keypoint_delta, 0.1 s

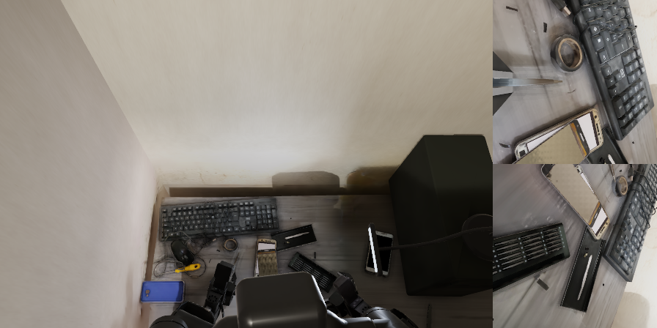R 228 1279 191, -47 67 58, 77 0 63, 107. L -81 1297 223, 23 75 62, 94 0 -34, 8. Camera 1336, -2 90 44, 100 2 0

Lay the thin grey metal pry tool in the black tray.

R500500500 L536494542510496495528496494
